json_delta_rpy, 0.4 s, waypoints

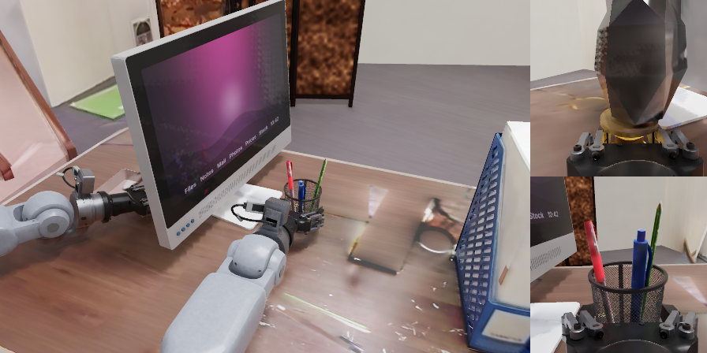R 735 -165 42, 95 21 -24, 22 -98 0, 81. L 601 122 22, 92 -32 -23, -32 -95 1, 45. Camera 53 -554 637, 67 50 -55, 59 -80 0

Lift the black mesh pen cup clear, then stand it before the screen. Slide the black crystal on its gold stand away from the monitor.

{"right": {"position": {"x": -30.1, "y": -9.8, "z": 20.0}, "rotation": {"roll": 0.1, "pitch": 0.1, "yaw": 0.2}, "grip": 0.84}, "left": {"position": {"x": -23.8, "y": 32.2, "z": 20.0}, "rotation": {"roll": 0.5, "pitch": 0.2, "yaw": 0.4}, "grip": 0.00}}
